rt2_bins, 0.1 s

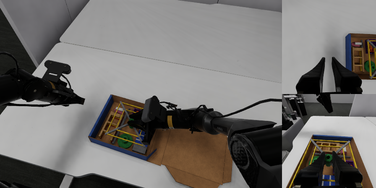R 314 50 90, -1 90 -44, 100 2 1, 19. L 319 271 138, 47 0 -89, -4 -100 -2, 18. Camera 5 -61 689, 57 15 -81, 25 -97 0

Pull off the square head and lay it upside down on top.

0 128 128 127 128 128 128 239 129 131 129 128 125 129 211
